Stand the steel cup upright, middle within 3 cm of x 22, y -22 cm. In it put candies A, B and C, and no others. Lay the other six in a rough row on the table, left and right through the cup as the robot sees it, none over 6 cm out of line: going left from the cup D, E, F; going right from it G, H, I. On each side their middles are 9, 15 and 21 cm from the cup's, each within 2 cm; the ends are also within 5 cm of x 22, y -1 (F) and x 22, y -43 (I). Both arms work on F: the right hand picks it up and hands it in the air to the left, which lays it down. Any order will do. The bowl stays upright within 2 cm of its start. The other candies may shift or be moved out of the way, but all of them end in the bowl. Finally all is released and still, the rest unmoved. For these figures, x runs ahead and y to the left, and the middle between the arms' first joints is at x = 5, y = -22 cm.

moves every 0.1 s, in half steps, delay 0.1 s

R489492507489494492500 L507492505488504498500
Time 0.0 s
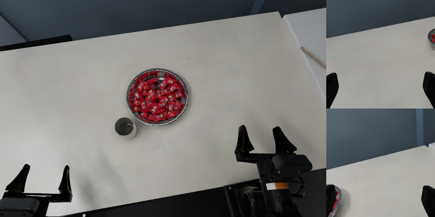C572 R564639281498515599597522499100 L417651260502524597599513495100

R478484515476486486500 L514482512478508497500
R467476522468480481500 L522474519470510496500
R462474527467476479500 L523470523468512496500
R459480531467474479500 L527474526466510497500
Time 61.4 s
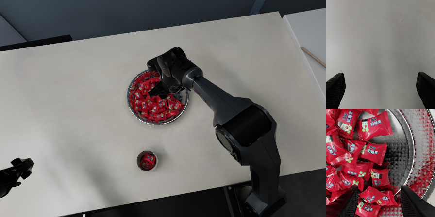C572 R506678323501600499590499543048 L395654257488591540582486555084

hold
hold
R499518506500486500483
R501532510498474500483
R499532510500476500491
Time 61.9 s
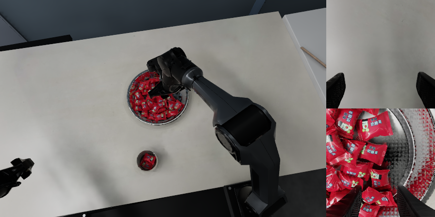C572 R506679323502600499589499546037 L395654257488591540582486555084

R499530508500486500500
R495526507504494503500
R495520507
R498522502
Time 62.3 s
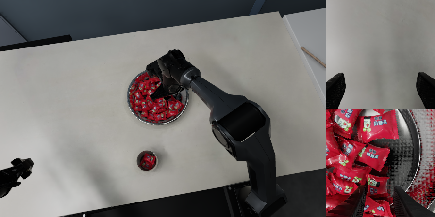C572 R507684324503600497585499553032 L395654257488591540582486555084

R500520498
R503520496
R500520498
R500520500
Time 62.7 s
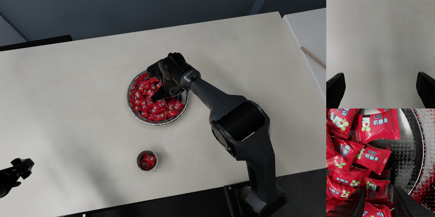C572 R507687323503600498584499554032 L395654257488591540582486555084

R498522500
R498520500
R498514500
R498510500
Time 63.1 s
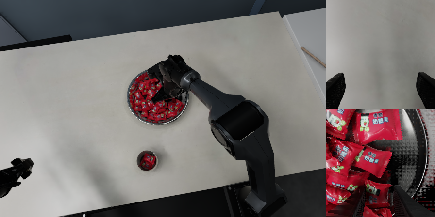C572 R507689323502600498584499554032 L395654257488591540582486555084

R498508500
R498506500
R498506500
hold
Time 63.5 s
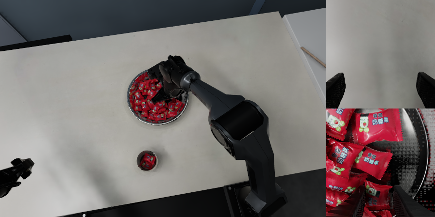C572 R507690323502600498584499554032 L395654257488591540582486555084

hold
hold
hold
hold
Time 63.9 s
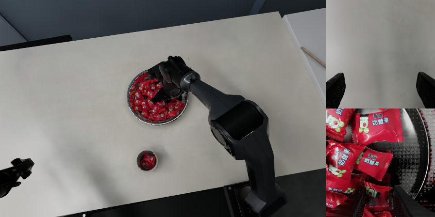C572 R507690323502600499584499554032 L395654257488591540582486555084

hold
R500500498500500500495
R500500498500500500495
R500498500500500500492
R498498500500500500492
R500498500500500500492
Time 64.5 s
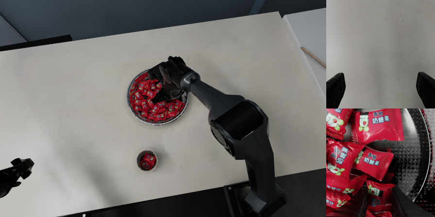C572 R507690323502600498584499554026 L395654257488591540582486555084

R500496502500500500495
R498498502500500500495
R500480514500500500506
R500464526
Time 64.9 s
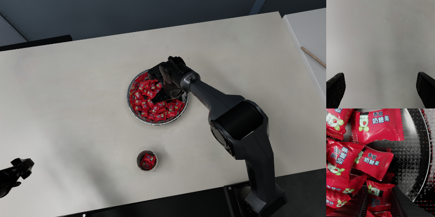C572 R507690323502600499584499554025 L395654257488591540582486555084

R502432527506500503500
R507410519509500505500
R517408492511502506500
R524410473511504506500
